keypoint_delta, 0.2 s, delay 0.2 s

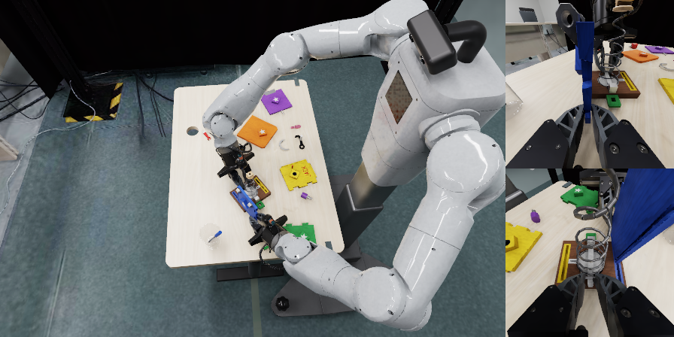R -35 1040 543, 34 82 -46, -80 0 -60, 17. L -2 1043 414, -52 50 70, 81 1 59, 8. Camera 1071, 0 86 50, 100 0 0

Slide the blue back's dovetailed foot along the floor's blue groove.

R500500500486500490513500510 L494499507494498496507498506
